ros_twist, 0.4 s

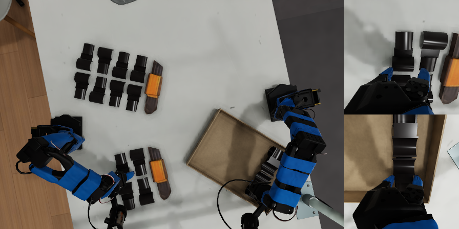R -229 -211 31, 2 -1 -100, -62 -78 -1, 40. L -144 180 36, -5 -4 -100, 13 -99 3, 47. Camera 1 4 710, 2 0 -100, -14 -99 -1

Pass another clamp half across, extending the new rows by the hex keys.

right_twist: {linear: {x: 0.012, y: 0.035, z: 0.078}, angular: {x: 0.07, y: 0.15, z: -0.06}}
right_gripper: {position: 0.018}
left_twist: {linear: {x: 0.048, y: -0.108, z: 0.075}, angular: {x: -0.62, y: 0.73, z: 0.85}}
left_gripper: {position: 0.052}
